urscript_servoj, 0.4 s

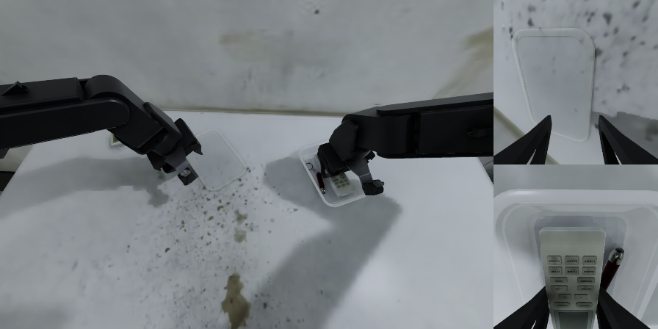R joints -73 40 111 -106 81 48 -50, 481 -190 23, -1 0 -100, -33 94 1, 43. L joints 66 -45 -90 105 -10 -57 -12, 499 158 54, 19 -29 -94, -53 78 -35, 48. Torso joints 92. Base. Camera 220 27 500, 50 -1 -86, 0 -100 1
servoj([-1.2727, 0.6916, 1.9390, -1.8565, 1.4203, 0.8303, -0.8682]) # right
rq_move(145) # right
servoj([1.1436, -0.7821, -1.5668, 1.8327, -0.1743, -1.0019, -0.2086]) # left
rq_move(132) # left
set_torso([0.092])
set_base([0.000, 0.000, 0.0000])

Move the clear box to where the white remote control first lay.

servoj([-1.2727, 0.6874, 1.9440, -1.8445, 1.4270, 0.8298, -0.8682]) # right
rq_move(255) # right
rq_move(128) # left
set_base([0.000, 0.000, -0.0004])
